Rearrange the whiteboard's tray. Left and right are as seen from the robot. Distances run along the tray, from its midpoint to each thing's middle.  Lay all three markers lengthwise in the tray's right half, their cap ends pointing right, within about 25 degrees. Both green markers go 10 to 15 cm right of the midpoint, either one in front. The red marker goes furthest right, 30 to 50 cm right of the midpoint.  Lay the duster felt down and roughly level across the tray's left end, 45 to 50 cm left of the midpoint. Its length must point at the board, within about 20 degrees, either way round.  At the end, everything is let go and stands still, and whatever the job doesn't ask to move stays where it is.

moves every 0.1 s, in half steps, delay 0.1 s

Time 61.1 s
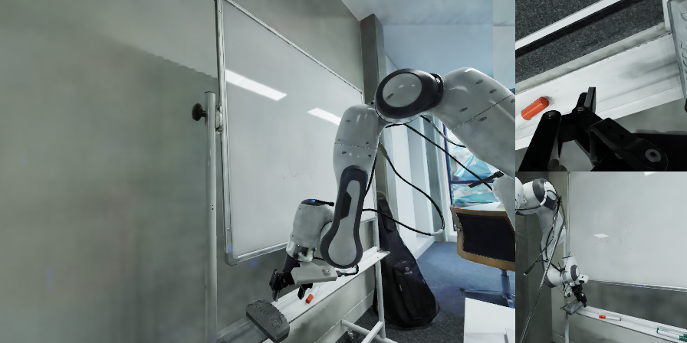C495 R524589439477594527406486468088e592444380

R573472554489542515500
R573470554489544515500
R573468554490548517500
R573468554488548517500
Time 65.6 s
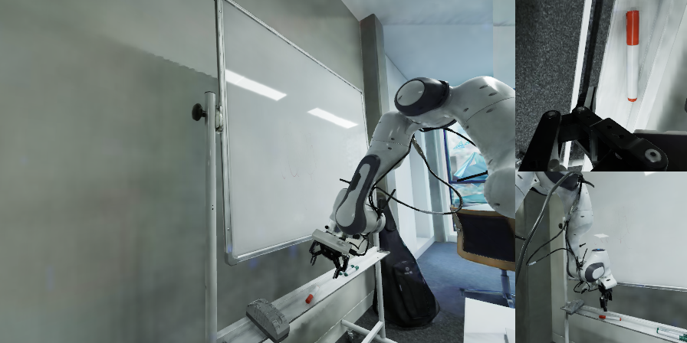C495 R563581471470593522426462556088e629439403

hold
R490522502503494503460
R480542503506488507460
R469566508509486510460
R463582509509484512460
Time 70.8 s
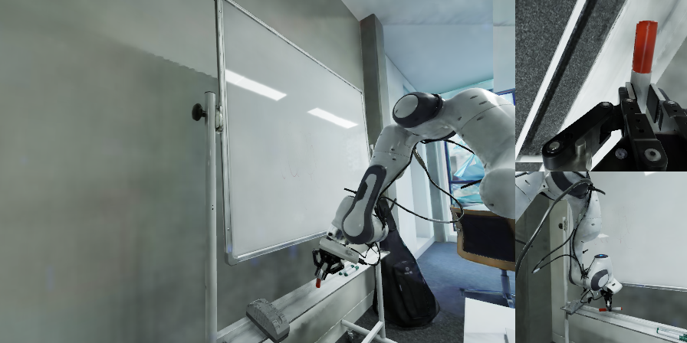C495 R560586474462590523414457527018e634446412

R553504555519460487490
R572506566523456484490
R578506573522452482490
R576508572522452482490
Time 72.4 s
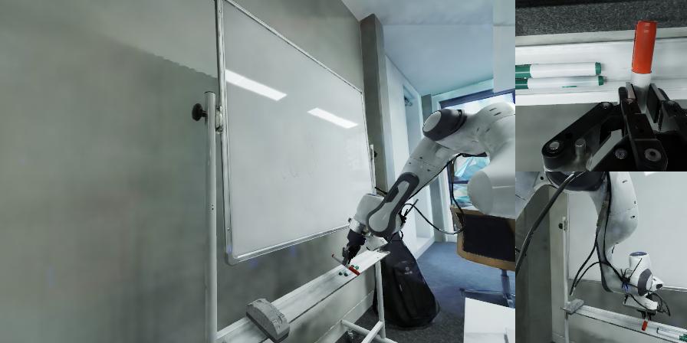C495 R602586510470591529425497434018e666457418

R561508569519452485490
R563508571517456487490
R563508569516460490490
R561508569518458489490
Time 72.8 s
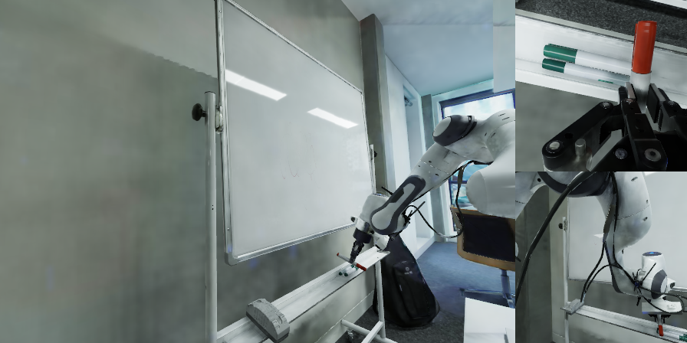C495 R613586519472591531442509419018e675464418

R561508569520454489490
R561510569519450487490
R561510569521448486490
R561510571521446486490
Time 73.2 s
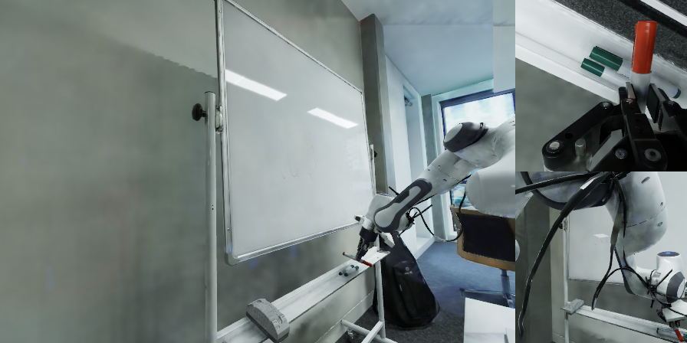C495 R624587528472590532463520409018e683471418

R561510571521446486490
R561510571521446486490
R561512571521446486490
R561512571523446486490
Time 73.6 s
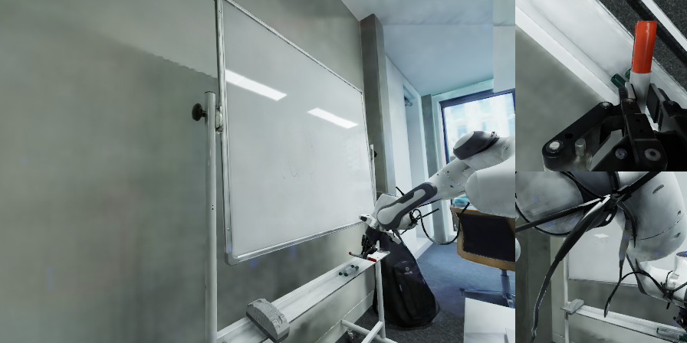C495 R635587537471590533490531406018e689480417

R561514571523446486490
R561514571523448486490
R559514572523448486490
R557516572523448486490
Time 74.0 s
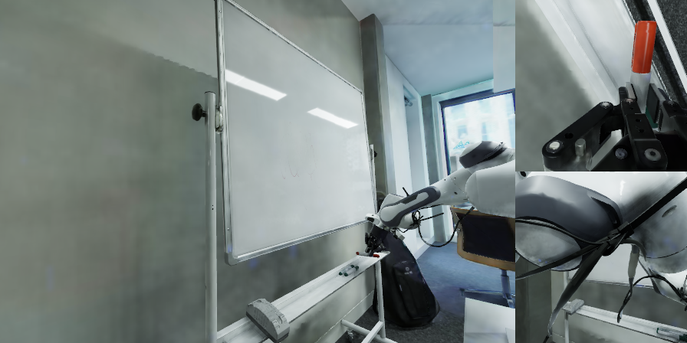C495 R647587546470589534517541410018e692489418

R555520573523448486490
R535520555516462492490e473556523
R515534552516464490490e458556529
R498544548514464490490
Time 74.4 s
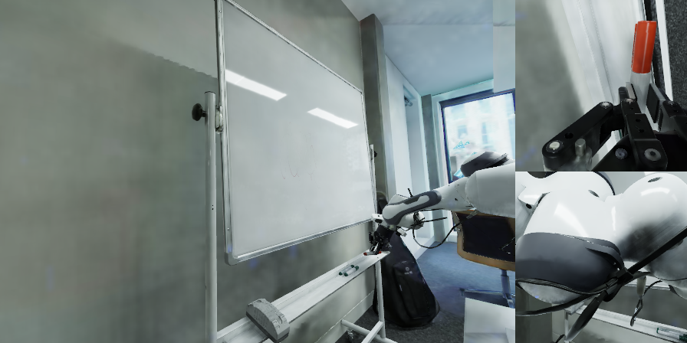C495 R657588554468588536540547421018e691498419

R488542542512468489490
R480542536510476491490
R479540530507482496490
R477536524505486497490
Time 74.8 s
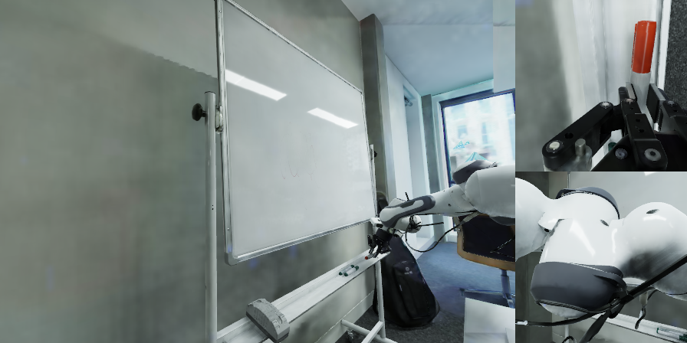C495 R657593559468587536554548431018e686504422

R480530519504488499490e458520521
R481522515504492499490e464510519
R483520515
R485516516
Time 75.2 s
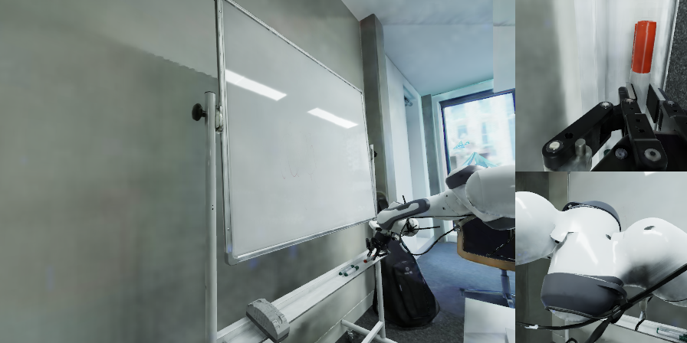C495 R656598560466587536557549434018e682508424

R485518516
R485520516
R487518514
R488516511
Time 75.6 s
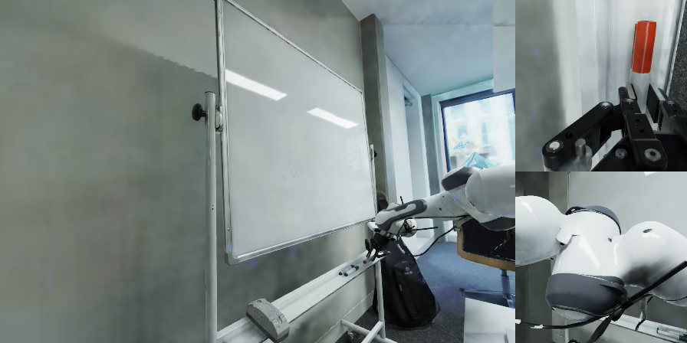C495 R655599561467587536558548435018e680508426

R488512509
R490508509
R490506509
R494502508
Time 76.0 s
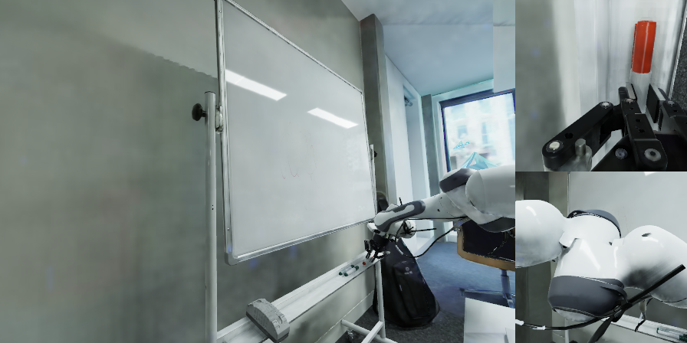C495 R654600562467587536558549435018e678510426

R497502505
hold
hold
hold
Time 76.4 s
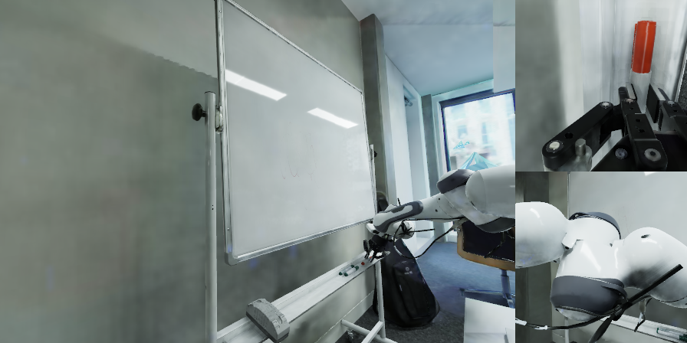C495 R653601563467587537559549436018e677510427

hold
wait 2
R500498498499500502514
R499498496499500502505
R507480488498500500505
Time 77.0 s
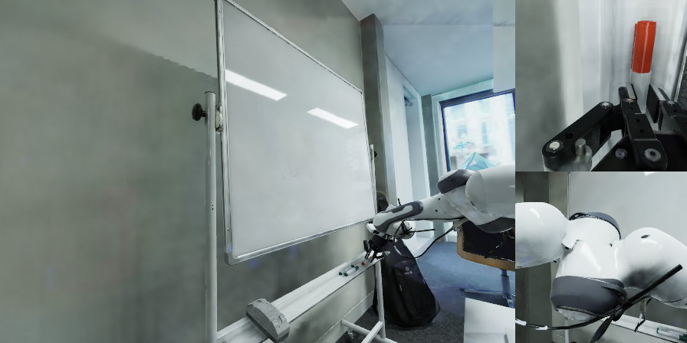C495 R654601563467587537558549435022e677510427

R514460480
R523438469
R527418458
R535396444498498500540e578382456
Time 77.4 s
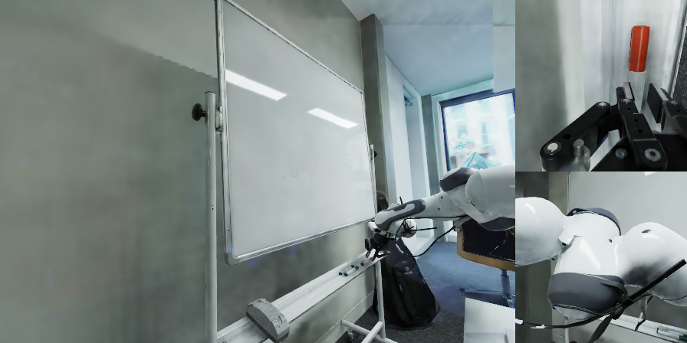C495 R656597563467586538558550436023e680507425

R540382428496500499540e583366444
R538388422493500498540
R537400416493498496540
R527418421493500498540
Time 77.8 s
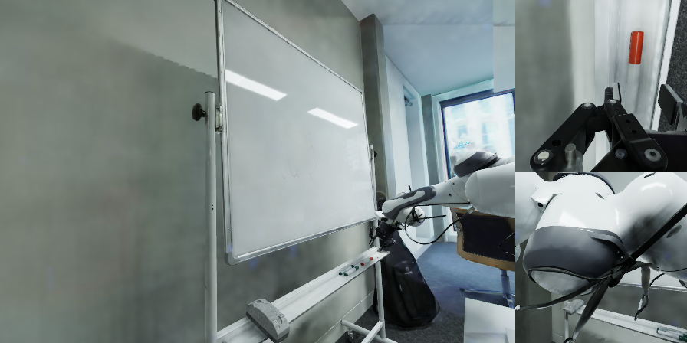C495 R663582559466585539558552437048e689495420

R517432428491500498535
R506454443491502498526
R495472456491502498517
R489484466491502498508
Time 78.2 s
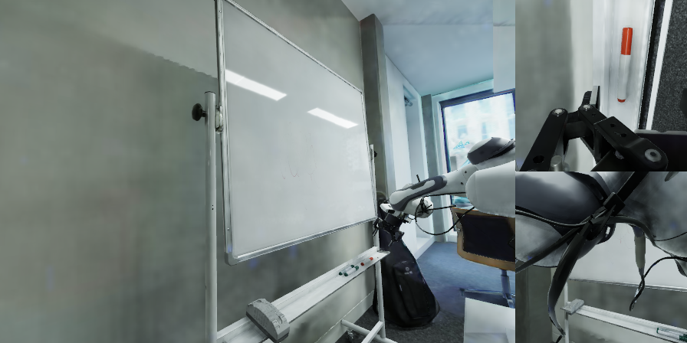C495 R668573553466585539558552437084e695486414

R489490474494502500500
R492490477494502500500
R498490482
R501490487
